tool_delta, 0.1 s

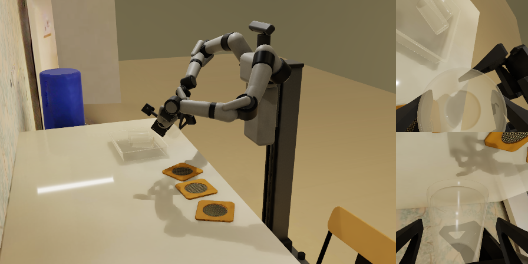R -110 640 1825, -33 67 -66, 78 -21 -60, 80. L -151 618 1794, -8 43 90, 60 -70 39, 62. Camera 852, 0 34 94, 100 0 0

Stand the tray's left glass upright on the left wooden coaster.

R504491474503502502501 L500499498501500500487
